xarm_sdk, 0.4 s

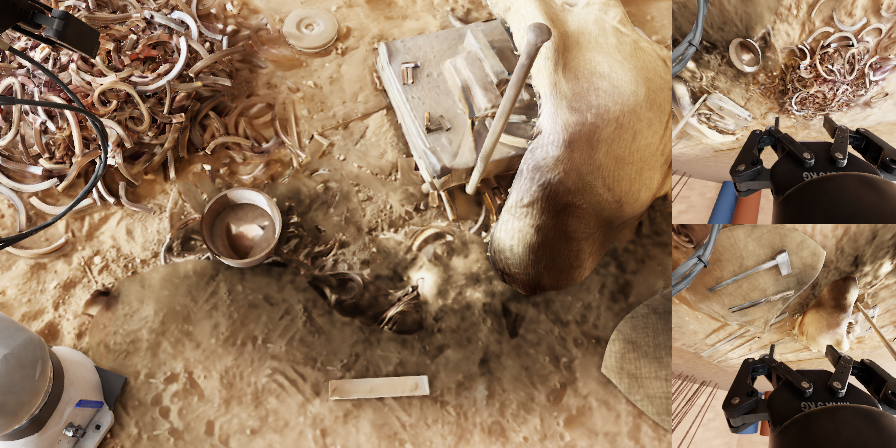R 356 -439 394, 50 0 -87, -1 100 -1, 88. L 340 416 340, 40 -4 -92, 5 100 -2, 78. Camera 3 0 907, 38 11 -92, 33 -94 2
right.set_servo_cartesian([356.4, -438.7, 394.0, -179.6, 29.7, -179.5])
right.set_gripper_position(850)
left.set_servo_cartesian([339.6, 415.7, 340.1, -178.6, 23.5, 178.0])
left.set_gripper_position(755)

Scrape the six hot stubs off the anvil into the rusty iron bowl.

left.set_servo_cartesian([333.6, 367.2, 243.2, -175.5, 13.8, 172.9])
left.set_gripper_position(610)
